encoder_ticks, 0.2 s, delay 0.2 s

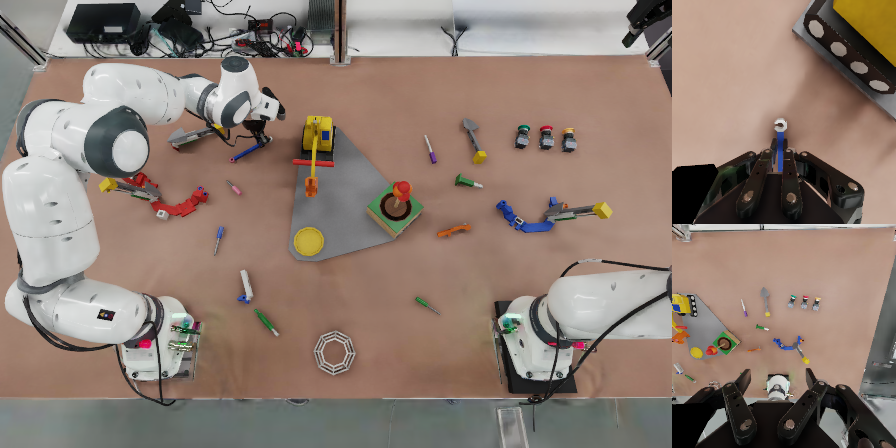R joints -6 -5 -1 -85 1 72 -8, 472 -580 543, -15 2 -99, 2 -100 -2, 84. L joints -14 41 -10 -102 11 141 27, 600 288 14, 0 1 -100, -83 -56 0, 9. Camera -83 20 1058, 34 0 -94, 0 -100 0
1978,1996,2036,1084,2061,2870,1955,84,1894,2514,1938,891,2175,3658,2350,9

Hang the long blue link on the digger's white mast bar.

2017,1953,2087,1001,1974,2915,1910,56,1908,2471,1922,899,2147,3594,2355,0
